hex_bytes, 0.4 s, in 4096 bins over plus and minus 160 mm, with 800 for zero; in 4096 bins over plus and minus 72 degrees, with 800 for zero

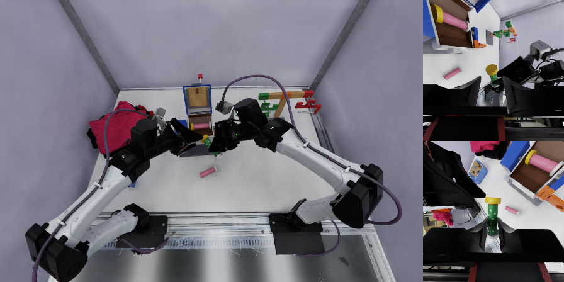R -3 621 343, -79 58 20, 56 55 62, 22. L -68 598 360, 67 39 63, 49 -87 1, 55. Camera 860, -1 86 51, 100 2 0

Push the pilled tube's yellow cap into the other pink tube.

8088038087F67FB7F5FFF8048007FF7FF8078065AA
